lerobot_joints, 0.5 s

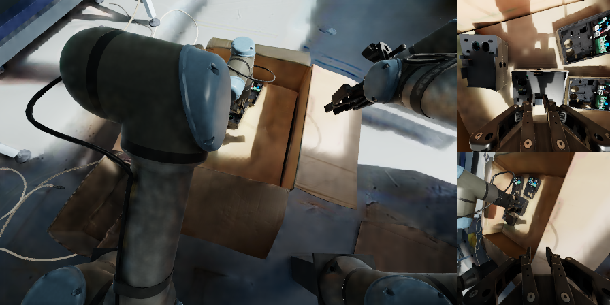R joints -89 -101 -118 -52 120 -7, 483 -300 296, 0 48 -87, 12 -87 -48, 37. L joints -106 -143 -83 -48 88 -83, 629 -24 64, -5 1 -100, 92 -39 -5, 26. Camera 117 2 838, 37 2 -93, 2 -100 -1
{"right_j1.pos": -89.3, "right_j2.pos": -101.4, "right_j3.pos": -118.2, "right_j4.pos": -51.5, "right_j5.pos": 119.8, "right_j6.pos": -6.7, "right_grip.pos": 42, "left_j1.pos": -106.4, "left_j2.pos": -143.1, "left_j3.pos": -82.5, "left_j4.pos": -48.4, "left_j5.pos": 88.4, "left_j6.pos": -83.4, "left_grip.pos": 29}

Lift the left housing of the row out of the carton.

{"right_j1.pos": -74.5, "right_j2.pos": -114.6, "right_j3.pos": -111.8, "right_j4.pos": -37.6, "right_j5.pos": 109.1, "right_j6.pos": 14.6, "right_grip.pos": 42, "left_j1.pos": -104.4, "left_j2.pos": -138.4, "left_j3.pos": -85.1, "left_j4.pos": -50.2, "left_j5.pos": 87.0, "left_j6.pos": -81.3, "left_grip.pos": 57}
